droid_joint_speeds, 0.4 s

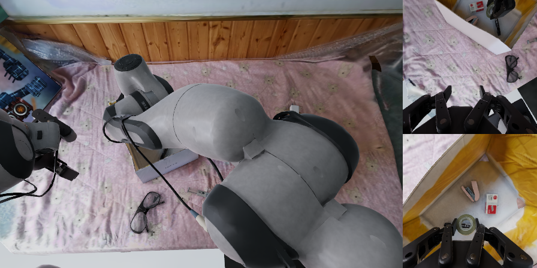R joints 42 40 -2 -91 2 130 -35, 529 146 77, 0 0 -100, 96 -27 0, 47. L joints 44 -34 -35 -162 -30 132 64, 348 364 191, 7 -4 -100, -52 -85 0, 71. Camera 110 -26 845, 48 0 -88, 0 -100 0

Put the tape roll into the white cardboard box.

[0.04, 0.13, 0.01, 0.06, 0.00, 0.07, 0.11, 0.92, 0.00, 0.00, 0.00, 0.00, 0.00, 0.00, 0.00, 0.20]
